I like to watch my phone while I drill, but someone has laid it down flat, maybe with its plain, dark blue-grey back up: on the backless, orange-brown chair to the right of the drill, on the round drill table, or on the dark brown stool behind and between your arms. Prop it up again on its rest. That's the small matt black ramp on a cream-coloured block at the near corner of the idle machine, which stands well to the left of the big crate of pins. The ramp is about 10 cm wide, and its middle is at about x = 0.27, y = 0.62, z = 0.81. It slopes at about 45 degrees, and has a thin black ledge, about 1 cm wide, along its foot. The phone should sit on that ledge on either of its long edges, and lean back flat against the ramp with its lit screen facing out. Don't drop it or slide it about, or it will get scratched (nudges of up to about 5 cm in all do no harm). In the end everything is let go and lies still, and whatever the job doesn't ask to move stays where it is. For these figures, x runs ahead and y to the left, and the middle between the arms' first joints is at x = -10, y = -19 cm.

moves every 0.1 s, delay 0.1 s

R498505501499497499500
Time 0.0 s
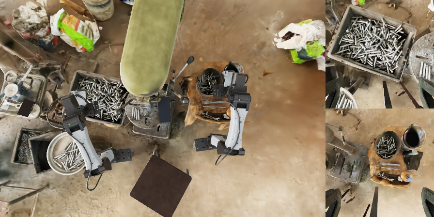C579 R582780332494590543599500514099 L401779309491587549599503514098

R496509502498495497500
R493519504496489494500
R489525507496484492500
R486535509494478489500
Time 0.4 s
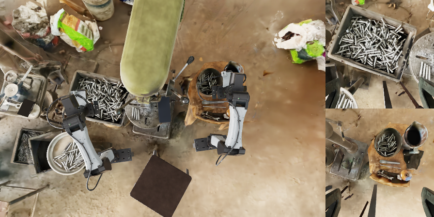C579 R580785333495592539598497521099 L401779309491587549599503514098

R484542509492474486500
R482548506491470485500
R482550504491468484500
R482550497491466484500
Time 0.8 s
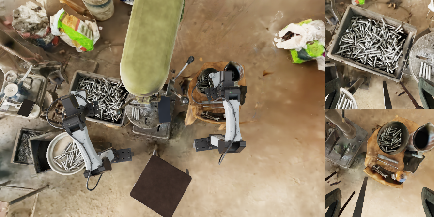C579 R574800335497596527587489547099 L401779309491587549599503514098

R482550493492465484500
R482549488492465485500
R483548485492465485500
R484546480492465486500
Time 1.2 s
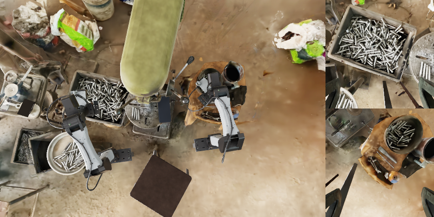C579 R567817331504599517564485576099 L401779309491587549599503514098

R485544477492465486500
R486540475493464487500
R486536474494464487500
R486532474495464488500
